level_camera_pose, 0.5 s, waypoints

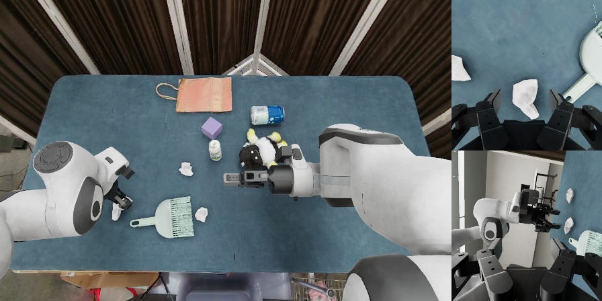R 7 648 181, -100 0 -1, 0 99 14, 65. L -318 777 170, -1 100 0, 77 0 -64, 62. Camera 849, 0 93 38, 100 0 0
R502662295400500499500599514065 L421694292499600500577500436062

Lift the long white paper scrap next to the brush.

R502661295400500499499599514065 L420706292500600500577500436062
